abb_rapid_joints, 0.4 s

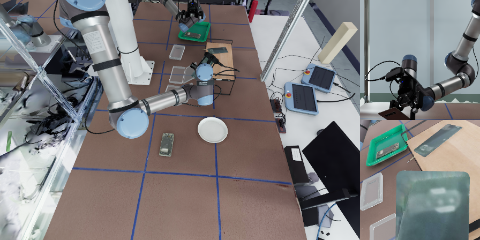R joints 55 -70 87 -9 144 37, 489 -226 230, 1 75 -66, 86 -34 -38, 68. L joints -43 -115 -84 -215 -117 -32, 416 128 360, 1 -100 1, -100 -1 0, 88. Camera 418 -1109 991, -3 56 -83, 100 7 1
T_ROB_R: MoveAbsJ [55.2,-70.0,87.2,-8.8,144.1,36.7], vmax, fine, tool0;
T_ROB_R: g_MoveTo 68.1;
T_ROB_L: MoveAbsJ [-43.1,-115.1,-84.2,-215.3,-116.5,-32.2], vmax, fine, tool0;
T_ROB_L: g_MoveTo 87.6;

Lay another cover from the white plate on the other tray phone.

T_ROB_R: MoveAbsJ [44.8,-60.9,83.7,16.2,127.6,36.8], vmax, fine, tool0;
T_ROB_R: g_MoveTo 50.7;
T_ROB_L: MoveAbsJ [-41.5,-117.9,-84.3,-211.8,-115.6,-30.7], vmax, fine, tool0;
T_ROB_L: g_MoveTo 87.3;
